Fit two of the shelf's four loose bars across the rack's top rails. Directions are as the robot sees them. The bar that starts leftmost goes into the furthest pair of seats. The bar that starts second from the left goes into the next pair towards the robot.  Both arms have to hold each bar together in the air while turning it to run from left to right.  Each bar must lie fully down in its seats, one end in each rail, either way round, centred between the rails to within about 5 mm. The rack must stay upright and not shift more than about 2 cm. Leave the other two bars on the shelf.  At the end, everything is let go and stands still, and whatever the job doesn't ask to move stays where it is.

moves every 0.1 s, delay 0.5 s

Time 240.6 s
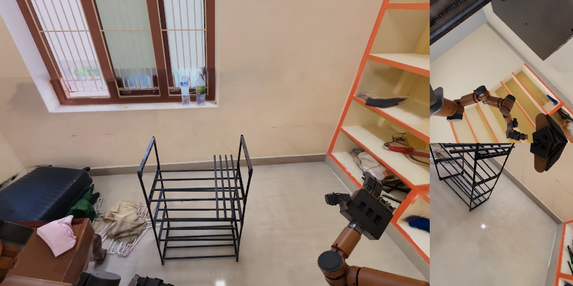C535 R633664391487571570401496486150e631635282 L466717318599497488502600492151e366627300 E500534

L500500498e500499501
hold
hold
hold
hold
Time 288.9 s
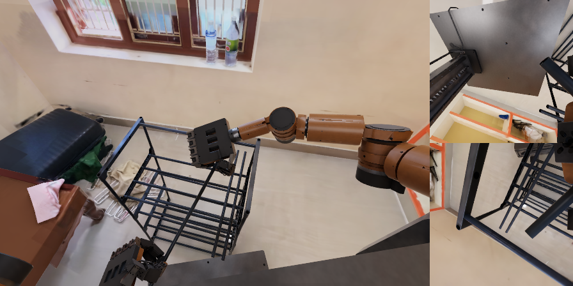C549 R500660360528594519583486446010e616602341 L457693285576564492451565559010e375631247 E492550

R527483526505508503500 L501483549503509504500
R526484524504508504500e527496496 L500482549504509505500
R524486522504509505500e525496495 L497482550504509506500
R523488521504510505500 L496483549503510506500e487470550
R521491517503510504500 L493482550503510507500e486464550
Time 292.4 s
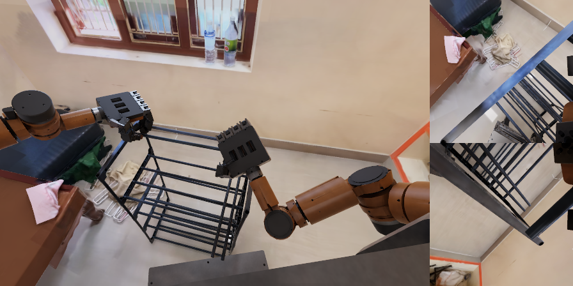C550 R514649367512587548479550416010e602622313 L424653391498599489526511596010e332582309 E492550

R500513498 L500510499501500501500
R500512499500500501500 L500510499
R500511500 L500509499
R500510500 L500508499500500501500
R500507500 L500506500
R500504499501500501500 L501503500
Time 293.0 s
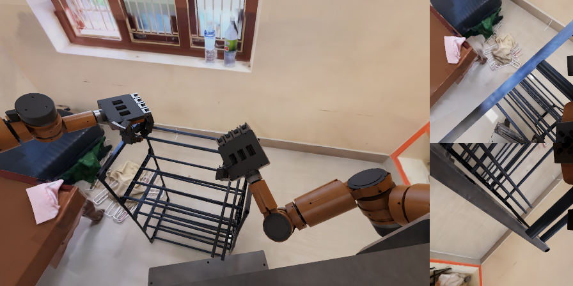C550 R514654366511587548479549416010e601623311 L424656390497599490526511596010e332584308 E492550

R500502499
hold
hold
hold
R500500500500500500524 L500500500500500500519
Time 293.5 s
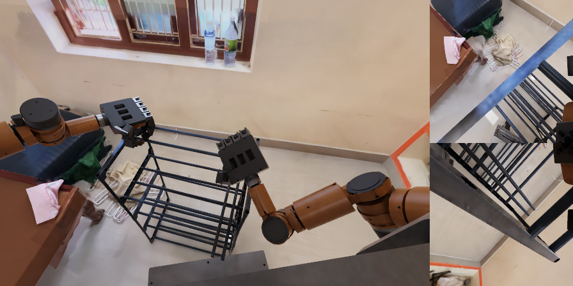C550 R514659366510587548478549416010e600623309 L424660390495599491526510596010e334587308 E492550

R500500500500500500524 L500500500500500500519
R500500500500500500507 L500500500500500500506
hold
hold
hold
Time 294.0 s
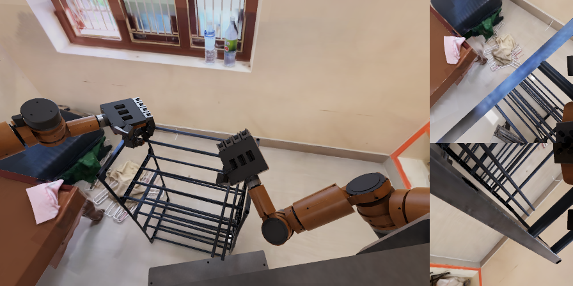C550 R514659366510587549478550416018e599624308 L424660390495599491526510596016e334587307 E492550

hold
R499498497 L499497499500500500505
R499495494 L499493498500500500505
R498489491 L500485499
R498484489 L500479500
R497478484 L500472500
R496475480 L500467500
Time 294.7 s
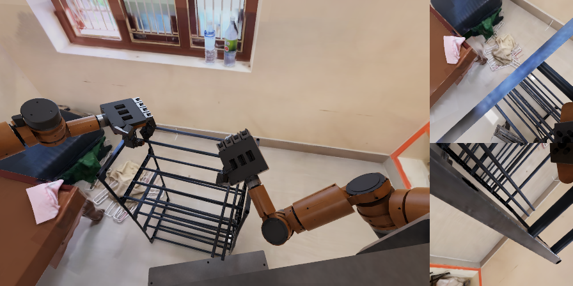C550 R514659366510587549478550416033e599624308 L424660390495599490526510596030e333586308 E492550

R495478480 L500468499
R495482482 L499472497
R497488488 L499481498
R498491493 L500488500
R499495497 L500494501
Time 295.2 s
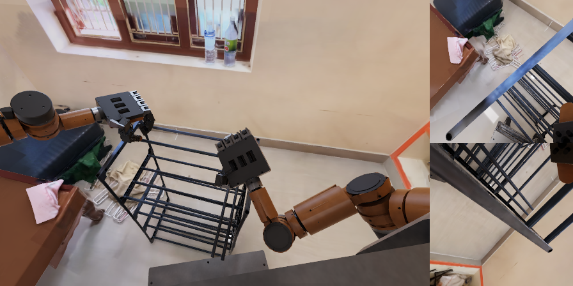C550 R513651359510587549478550416033e599624308 L424650389496599490526511596032e331575310 E492550

L500498501
hold
hold
hold
hold
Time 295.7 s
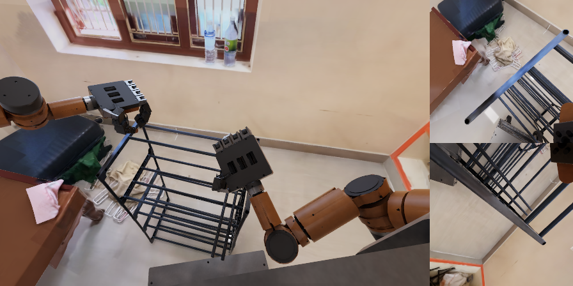C550 R511643352510587549478550416033e598624307 L424639388495599490526510596032e329562312 E492550

hold
hold
hold
hold
hold
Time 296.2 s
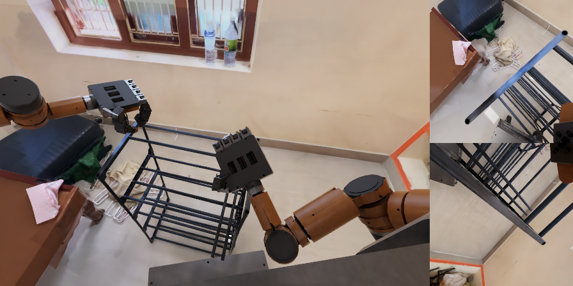C550 R511643352510587549478550416033e598624307 L424639388495599491526510596032e329562312 E492550

hold
hold
hold
hold
hold
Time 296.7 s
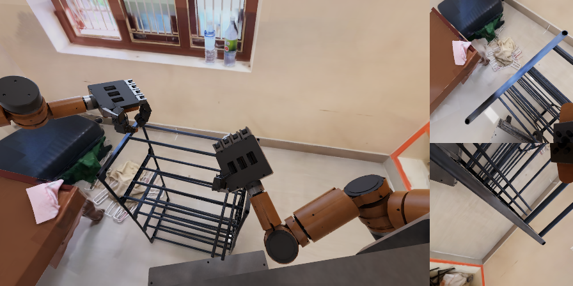C550 R511643352510587549478550416033e598624307 L424639388495599491526510596032e329562312 E492550

done
